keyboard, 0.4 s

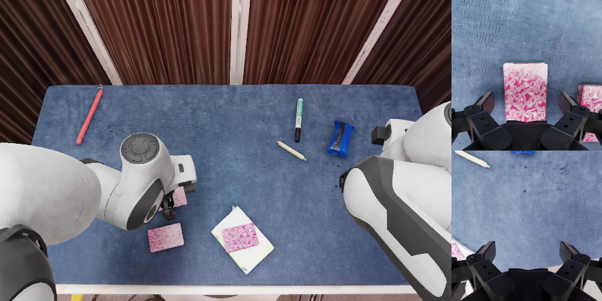R 311 682 198, 0 100 0, 98 0 -19, 85. L -152 865 242, 0 100 0, 25 0 -97, 85. Camera 884, 1 91 40, 100 -1 0

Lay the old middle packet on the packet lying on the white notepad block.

L> s1
